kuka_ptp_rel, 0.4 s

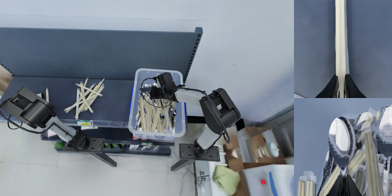R joints 36 96 50 -5 -13 30, 311 -37 71, 37 54 -76, 29 -84 -46, 6. L joints 65 94 43 -19 17 36, 180 579 17, 40 17 -90, 43 -90 3, 9. Camera -176 -38 884, 49 3 -87, 7 -100 1

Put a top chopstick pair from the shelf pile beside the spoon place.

R: PTP_REL {A1 0.00, A2 0.00, A3 -0.06, A4 0.01, A5 0.00, A6 0.00}
R: GRIP(0.0)
L: PTP_REL {A1 0.53, A2 1.88, A3 -0.45, A4 2.42, A5 0.28, A6 0.56}
L: GRIP(0.0)
